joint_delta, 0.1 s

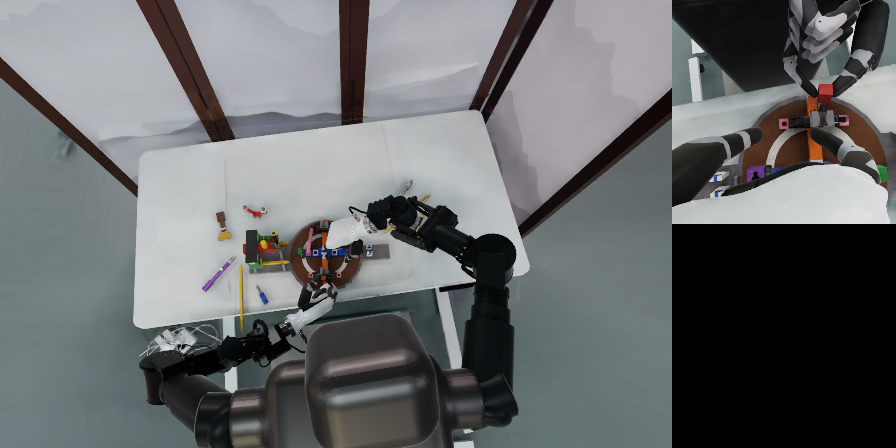R joints 81 -15 -3 61 -90 22 37, 355 3 149, -51 6 -86, 13 99 -1, 36, tips -31 127 185, -37 178 193, -34 130 137, -57 133 135, -75 133 133. L joints -24 30 -8 -96 -128 -7 28, 320 48 106, 94 -11 -32, -18 -96 -20, 13, tips 46 133 180, 52 163 187, 48 129 136, 70 130 131, 89 132 128. Camera 40 19 1244, 36 -2 -93, -8 -100 -2

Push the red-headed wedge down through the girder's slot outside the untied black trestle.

R500500500500500500500504t500500500i500500500 L506492497514500509502487t500500500i500500500r500500500
